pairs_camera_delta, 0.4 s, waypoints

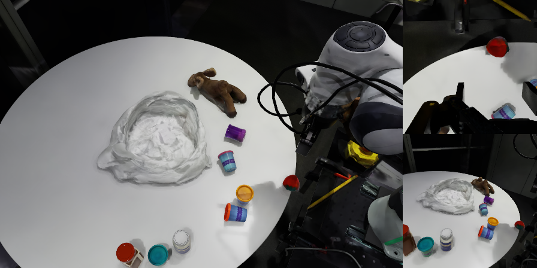R 263 14 770, 7 48 87, -48 78 -39, 74. Camera 866, 0 -55 -84

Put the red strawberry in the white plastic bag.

position x=-7 y=+111 z=+125 rotation rx=-8.2 ry=+0.0 rz=-4.0 grip=+1
